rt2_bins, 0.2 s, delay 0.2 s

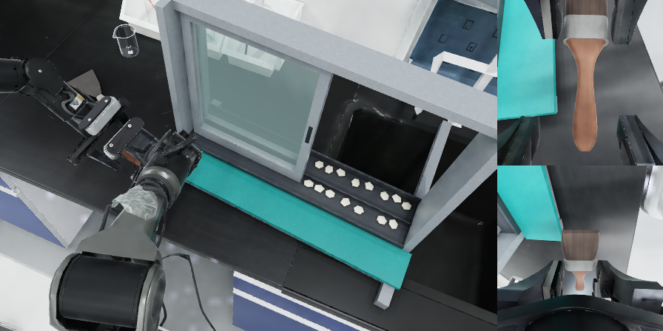R 295 -123 122, 24 45 -86, -97 19 -17, 35. L 316 -46 110, 1 -68 -73, -97 18 -18, 50. Camera -34 -440 817, 51 18 -84, 39 -92 4

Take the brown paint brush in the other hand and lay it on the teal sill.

0 128 128 128 128 128 128 255 128 128 127 128 128 128 126
